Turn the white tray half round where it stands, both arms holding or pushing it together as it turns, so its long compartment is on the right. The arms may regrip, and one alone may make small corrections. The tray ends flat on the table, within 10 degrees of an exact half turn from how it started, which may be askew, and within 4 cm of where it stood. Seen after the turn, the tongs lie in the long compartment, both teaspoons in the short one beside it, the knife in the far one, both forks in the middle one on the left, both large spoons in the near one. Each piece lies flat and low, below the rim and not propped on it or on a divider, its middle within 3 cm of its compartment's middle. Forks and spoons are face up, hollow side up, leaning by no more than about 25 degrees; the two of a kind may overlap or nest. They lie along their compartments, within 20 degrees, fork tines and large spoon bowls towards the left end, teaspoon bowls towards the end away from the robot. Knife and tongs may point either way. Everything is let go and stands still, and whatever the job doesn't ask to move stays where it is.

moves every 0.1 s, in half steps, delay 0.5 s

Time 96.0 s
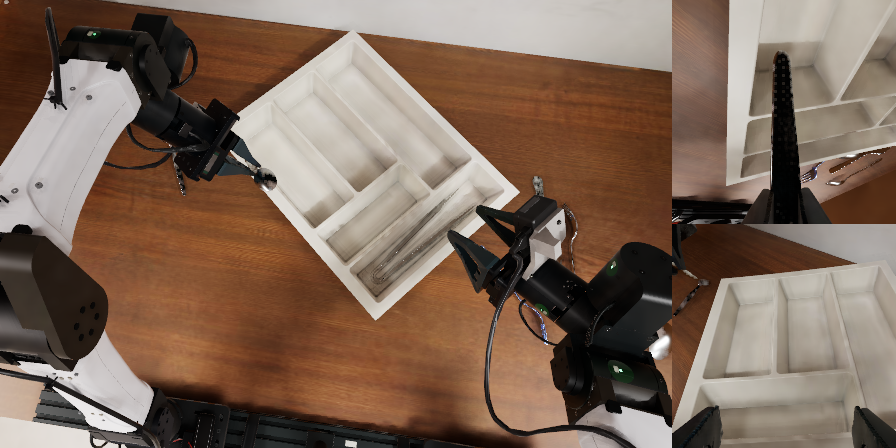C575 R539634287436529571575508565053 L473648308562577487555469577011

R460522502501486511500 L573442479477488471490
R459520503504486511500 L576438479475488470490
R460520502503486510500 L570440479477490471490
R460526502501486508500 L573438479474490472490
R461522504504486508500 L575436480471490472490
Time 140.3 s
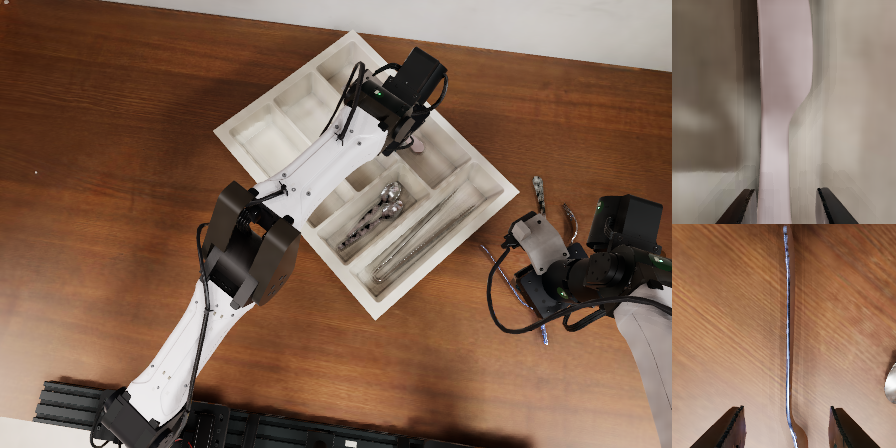C575 R574673272491598516585499552034 L529683346523587543567454558025

R497548488492502504500 L480418487505502497500
R497540490493500502500 L482428488
R497534495493500502500 L483440486
R495532493493500502500 L483448486500502500500
R495530493493500502500 L483448486
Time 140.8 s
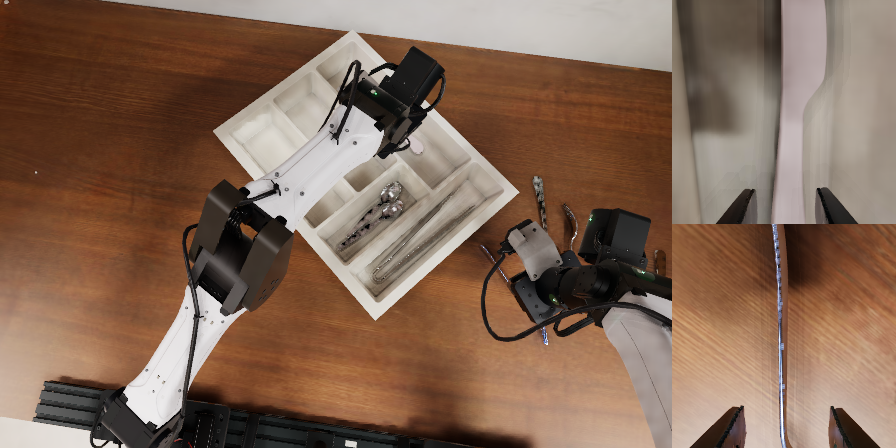C575 R575680272492598518586497551034 L527677342523588542568455558025

R495530493493500502500 L485444490
R494530495492500501500 L485436493505502497500
R494530495490500503500 L483436492
R494526495493500502500 L483446492
R495520493493498502500 L485456493
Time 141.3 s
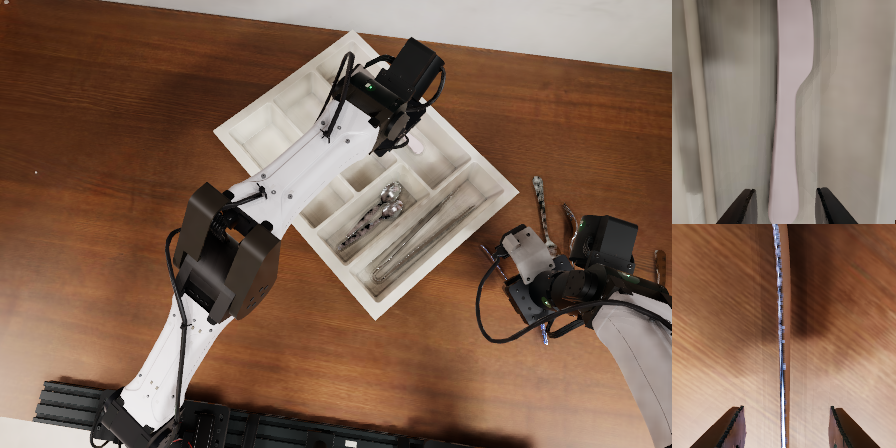C575 R575684272492598518586497551034 L525673340522588541568456559025

R495516493493498502500 L487464494
R492516494493498502500 L487466494
R492516494493498502500 L487466494
R492516494493498502500 L487466494
R497512495 L491464498
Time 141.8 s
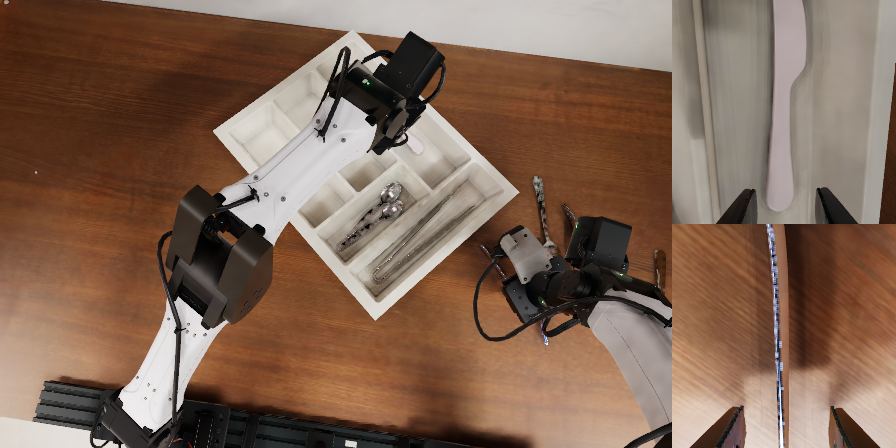C575 R575686272492598518587498550034 L524668340523588542568454558025

R497506498 L494472501
L497490500
L498506499
L500510497
L501510498
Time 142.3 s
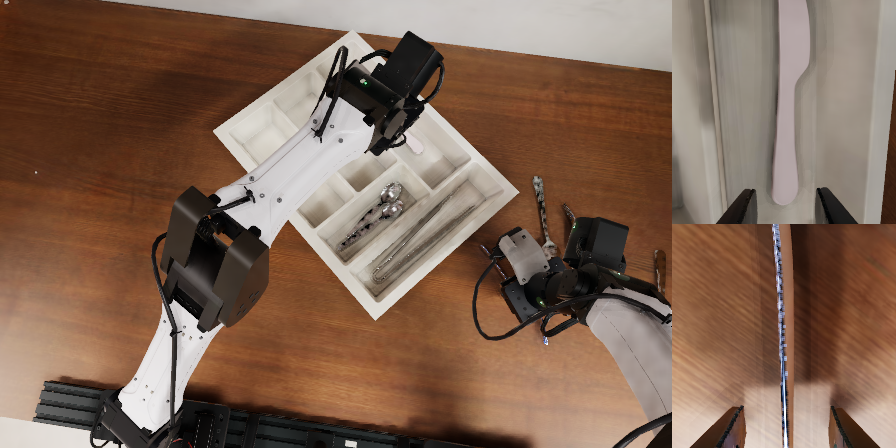C575 R575688271491598516587500550034 L523665339523587543568454557025

L501510498
L501508498
L503508500
L501506498
L502504501
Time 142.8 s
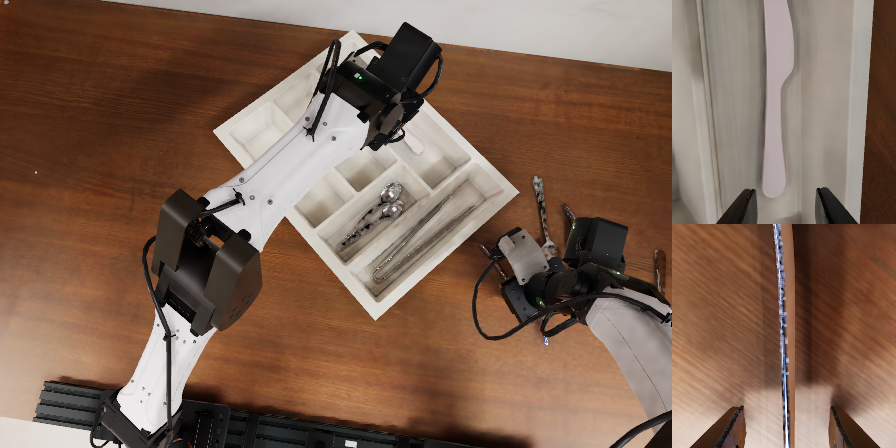C575 R575688271491598516587500550034 L523663339524587544568453557025

L502506501
L502504501
R498500499498498499465 L499492494499512502530
R500500500497500500465 L498478486503522502530
R503500500498500499488 L498466483506534502515
R504500501 L498450480509540502500
L501428483512546497500
L502420481515548497500
R508470509504500495497 L502426478514548496500
R513442518508500493497 L503436477512546497500
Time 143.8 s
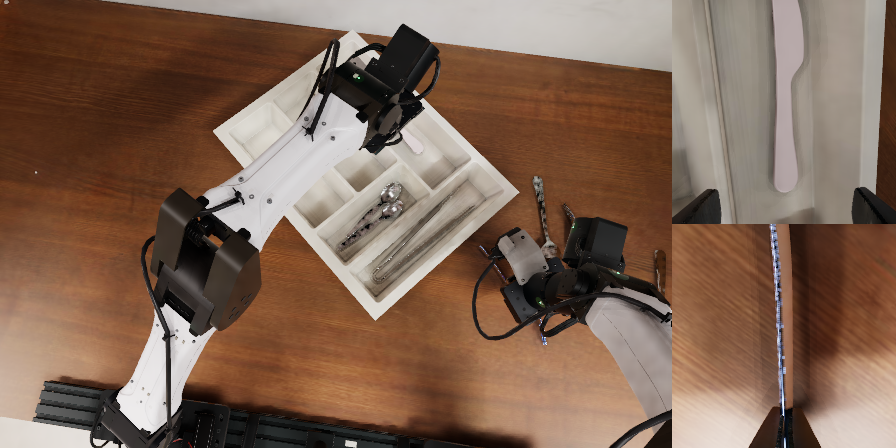C575 R574688271490598516587500550004 L522665337525589539573457552054

R517438526512500492497 L504452482510536497500
R521418532521502493497 L502454478510536497500
R521404525522504495497 L500452474511540499500
R511398519527510504497 L498442470511544499500
R503398522534516512497 L497434472514548496500
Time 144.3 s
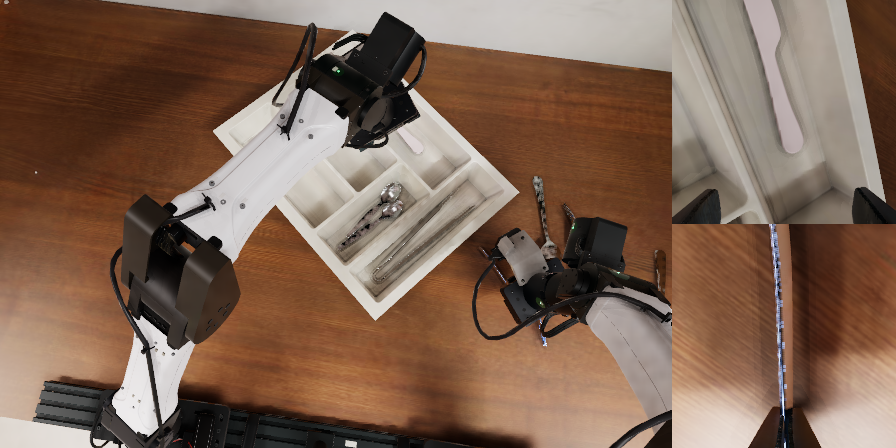C575 R574687269489599512587504550004 L521656334535586536584454529054

R480406528539522521497 L498432473517548495500
R460412534540524527497 L501432473517550495500
R443424536538526533497 L501438467517550495500
R433438533535528536497 L502436471516550492500
R422450527531528538497 L502430471517548491500
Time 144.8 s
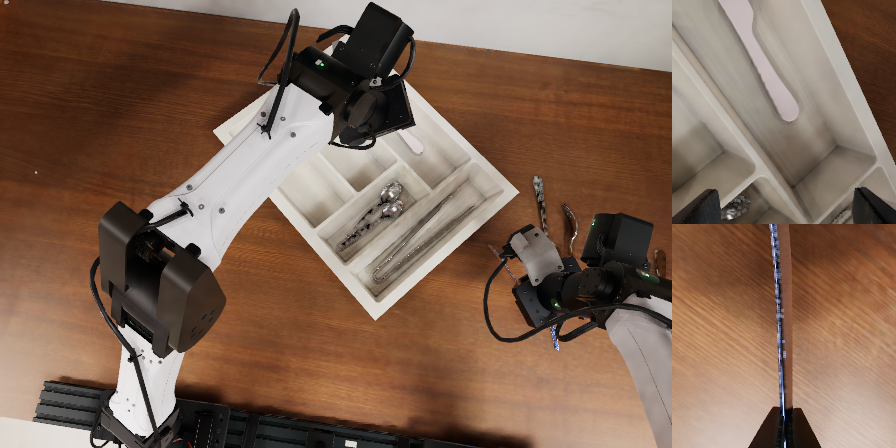C575 R575675270489597519588501547004 L520651330542586529589454507054

R418452526530528539497 L503424474519548489500
R419450528530530539497 L506416477523550487500
R421450529530530539497 L507412475525550484500
R422452527530532539497 L506412474526550483500
R425456527527532540497 L505414471525548484500
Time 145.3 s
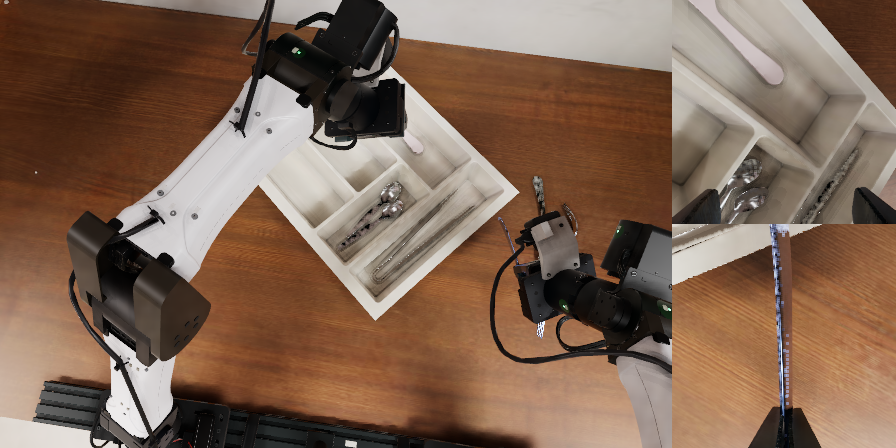C575 R566664276479588543594506533004 L518645324549585519587454480054

R429460525524534540497 L505416471525548484500
R438464527524536537497 L505418471526548483500
R442466528525538536497 L503422467526548483500
R448466527525540536497 L503424464528548481500
R454468530524542534497 L505428461528548481500
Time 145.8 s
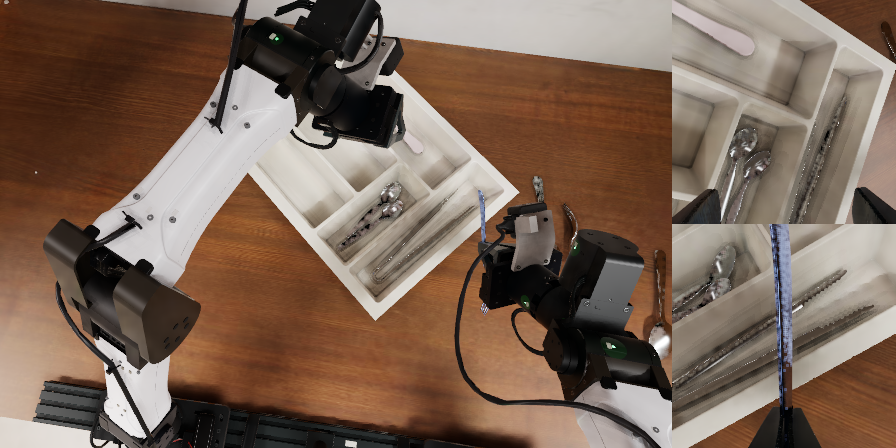C575 R550656284470569566596520522004 L517639319556582509576454455054

R457474532521544535497 L505432458528548481500
R461482533519544533497 L511446457525548481500
R463482534522544533497 L517458460525546481500
R467482535524544531497 L527478466522544482500
R472484532519542528497 L535492469520540485500
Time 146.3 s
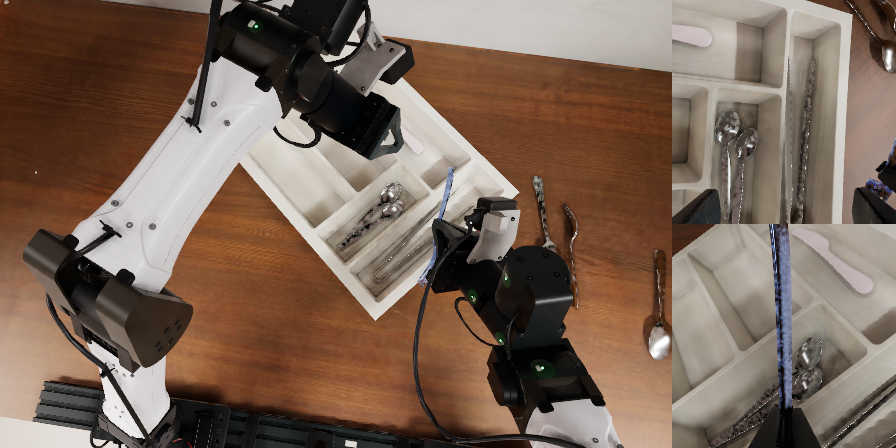C575 R533648291467546583591538515004 L516632312561579500558455432054

R493486522512536520497 L530496475514530488500
R509474517512528514497 L537506476509522489500
R516458515513520510497 L539516480503514492500
R510456513512514507497 L538518481501510496500
R506458512512508504497 L529510482499506494500
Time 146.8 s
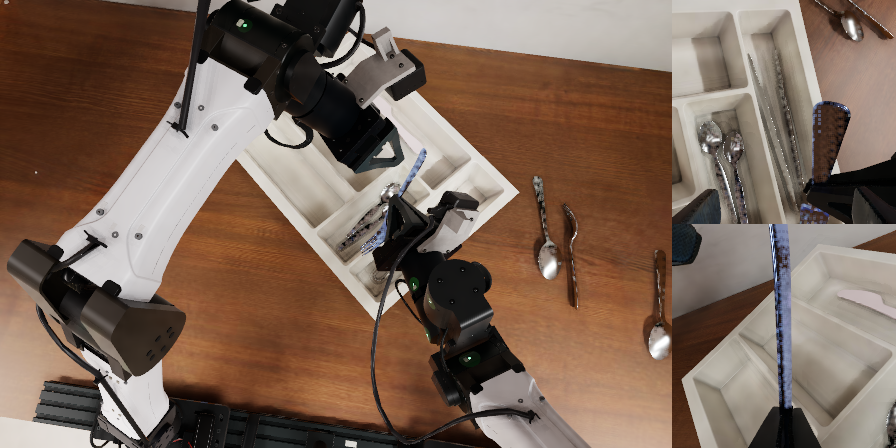C575 R518647298475527593584553506004 L517629308565575493536461415054

R501458511512506504497 L526514487498504496500
R501458511512506504497 L521514486
R501462508512506504497 L524510486
R501472506508504503497 L527512486
R502482501 L525512484
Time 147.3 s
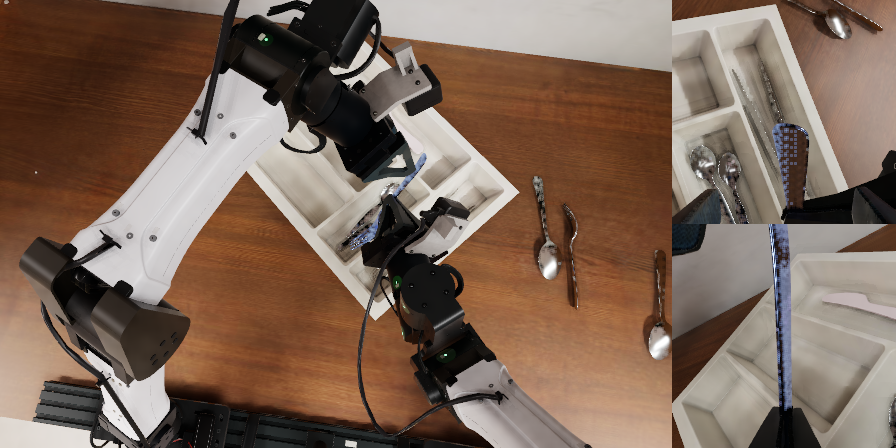C575 R519649299484527595583556498004 L522632306567574491527464411054

R500486500 L526512487
R501492498 L520512488
L516508490
L513508490
L512506492
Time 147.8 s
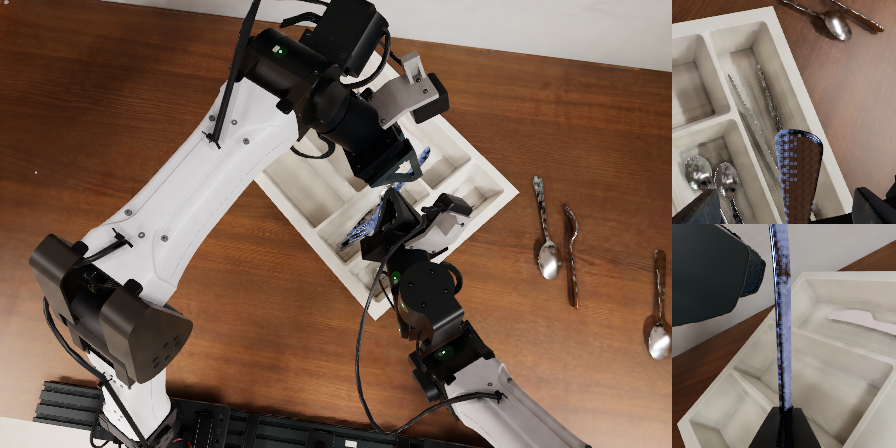C575 R519645300486522596582557499004 L524634306568573491527464410054

L512506492
L512506492
L511506493
L507504495
L504504498
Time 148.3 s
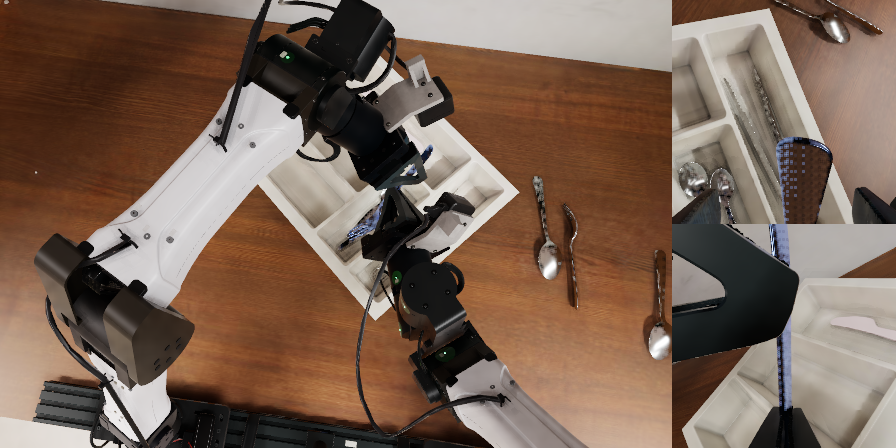C575 R520644300486522597582558499004 L525635305568573491527464411054

L503504500
hold
hold
hold
hold
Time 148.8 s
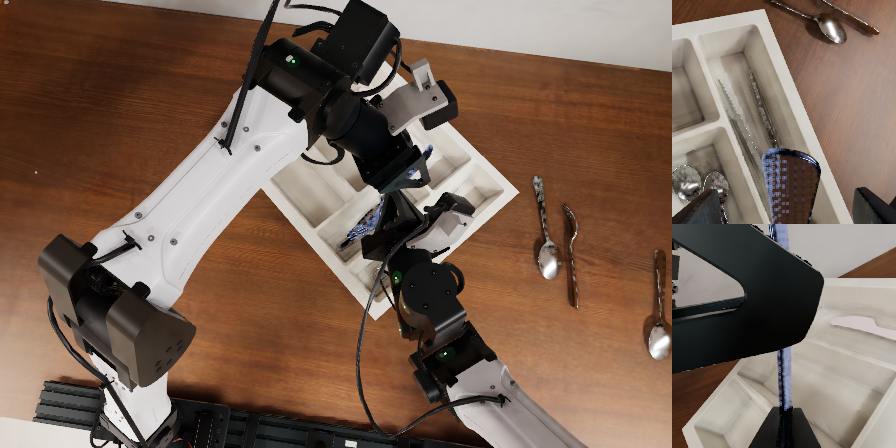C575 R520644300486522597582558499004 L527635304568573490526463411054

hold
L500504503500502500460
L498506506500500500460
L498504506500500500466
L497502508502500501484
L497502508502500501485
L495502509503500500486
L495500509
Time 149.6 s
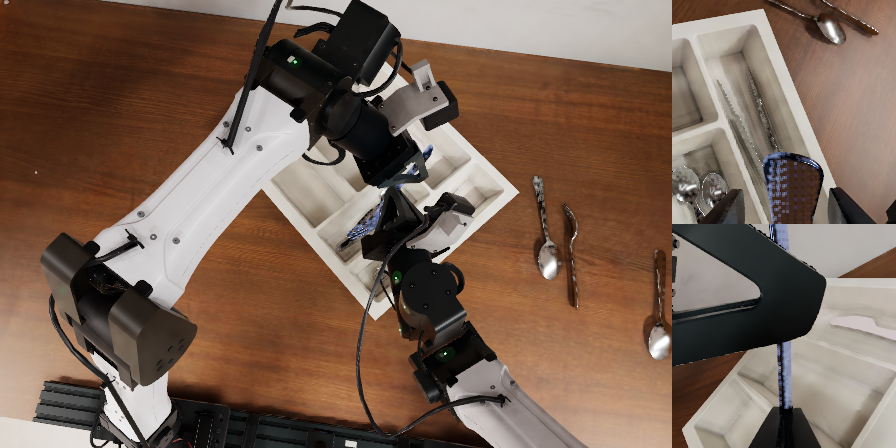C575 R520644300486522597582558498004 L527636304568572489526462411017

L495500509
L498500506
L499500504
L499500504
L499500504
L499500504
L499500504
L499500504
L499500504
L499500504
L499500504
R497500500502498501535 L499500504
R497500500502498501535 L499500504
R498506499498498499522
R500512497 L498486499
R500512497 L500482497
R501510498 L500482497
R503506487 L500482497
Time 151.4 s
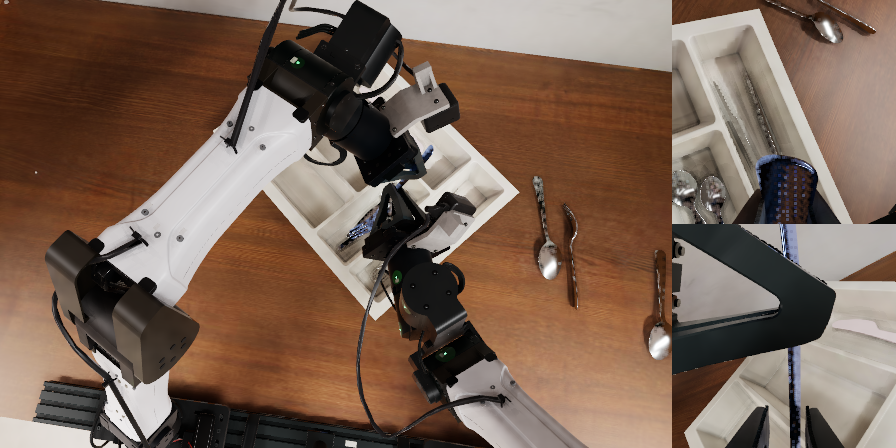C575 R519642301486520597581559500036 L527638304568573488524463410016

R504502475 L500482497
R508498458497500498500 L500482497
R510500446492500497500 L500484497
R511502447488498496500 L500484497
R519502454487500494500 L500484497
